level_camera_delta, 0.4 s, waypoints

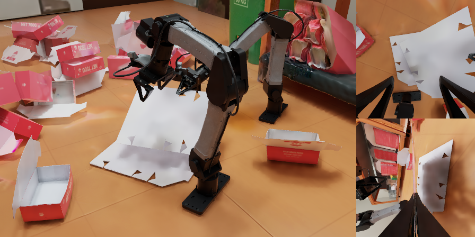R 2 569 1250, -69 32 -65, 7 92 38, 1. L -88 474 1046, -25 94 24, 57 -6 82, 90. Camera 736, 0 48 88, 100 1 0

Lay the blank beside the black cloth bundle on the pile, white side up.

R489506490497520500499 L502474478506490506501
